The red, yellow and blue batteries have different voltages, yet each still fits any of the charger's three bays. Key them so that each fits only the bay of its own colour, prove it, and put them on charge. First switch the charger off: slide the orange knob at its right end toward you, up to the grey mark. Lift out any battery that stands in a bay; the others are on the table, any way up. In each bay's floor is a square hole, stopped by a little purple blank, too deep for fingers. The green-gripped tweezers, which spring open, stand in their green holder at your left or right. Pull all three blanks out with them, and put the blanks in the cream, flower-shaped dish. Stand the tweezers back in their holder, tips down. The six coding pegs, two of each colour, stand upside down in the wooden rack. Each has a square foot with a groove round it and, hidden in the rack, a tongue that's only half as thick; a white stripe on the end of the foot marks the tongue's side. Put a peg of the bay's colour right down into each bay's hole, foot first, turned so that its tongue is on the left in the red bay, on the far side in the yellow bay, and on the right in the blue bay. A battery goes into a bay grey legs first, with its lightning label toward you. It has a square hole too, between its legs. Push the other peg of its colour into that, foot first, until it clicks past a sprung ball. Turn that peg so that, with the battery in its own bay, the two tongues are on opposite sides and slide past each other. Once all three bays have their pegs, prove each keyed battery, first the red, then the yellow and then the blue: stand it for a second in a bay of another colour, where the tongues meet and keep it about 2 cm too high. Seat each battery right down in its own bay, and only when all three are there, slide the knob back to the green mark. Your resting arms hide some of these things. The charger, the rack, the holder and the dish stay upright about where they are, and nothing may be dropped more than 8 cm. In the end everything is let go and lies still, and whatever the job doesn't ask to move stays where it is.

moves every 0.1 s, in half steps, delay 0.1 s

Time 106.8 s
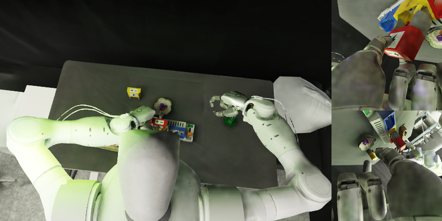C569 R558753348442581491517501401020e615696259 L496763334549587493516499599030e392688298

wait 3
L504506498500500498490
L508512496500498496490
L506518498
L502524500
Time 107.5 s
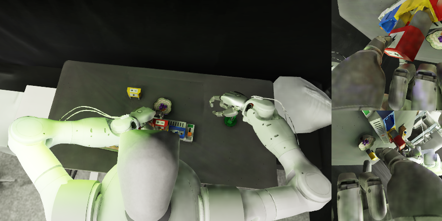C569 R558753348442581490517500401020e615696259 L497764334550586494515499599030e393689299

L500526500
L500528500e515500511
L500522500e515494511
L502512500
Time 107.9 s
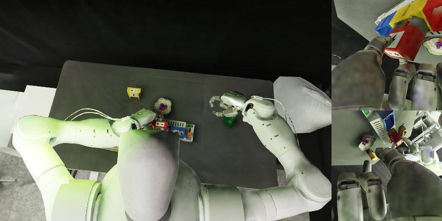C569 R558753348442581490517500401020e615696259 L497770334550586494515499599030e395691300

L502504500
hold
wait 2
L500500500500500500529
L500500500500500500529
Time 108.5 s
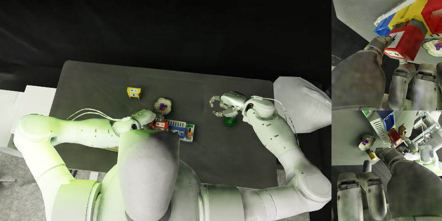C569 R558753348442581490517500401020e615696259 L497771334550586494515499599030e396691301

L500500500500500500522
hold
hold
hold
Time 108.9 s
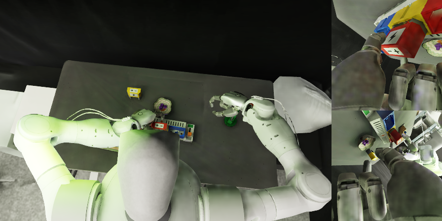C569 R558753348442581490517500401020e615696259 L497771334550586494515499599053e396691301

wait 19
L500500500500500500460
L500500500500500500460
L500500500500500500473
L500500500500500500473
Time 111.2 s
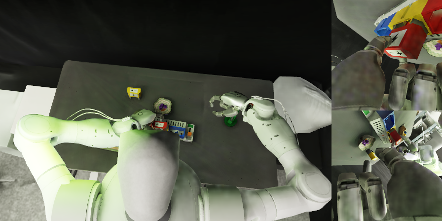C569 R558753348442581490517500401020e615696259 L497771334550586494515499599029e396691301

L500500500500500500473
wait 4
L500464500
L500428500
L458454510
